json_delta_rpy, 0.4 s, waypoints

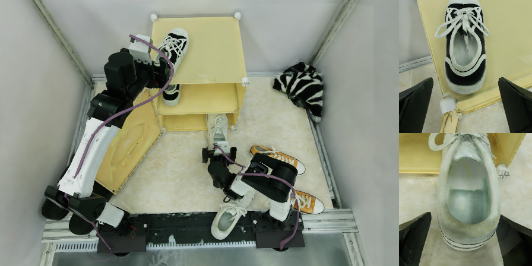R 306 -89 57, 98 -3 -18, -2 -100 2, 85. L 428 129 434, 92 -33 -21, -34 -94 0, 85. Camera -113 4 996, 47 -1 -88, -3 -100 0

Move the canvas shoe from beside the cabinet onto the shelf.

{"right": {"position": {"x": -8.7, "y": -2.7, "z": 1.8}, "rotation": {"roll": 0.5, "pitch": 0.0, "yaw": 1.0}, "grip": 0.96}, "left": {"position": {"x": -0.1, "y": 0.0, "z": -0.1}, "grip": 1.00}}
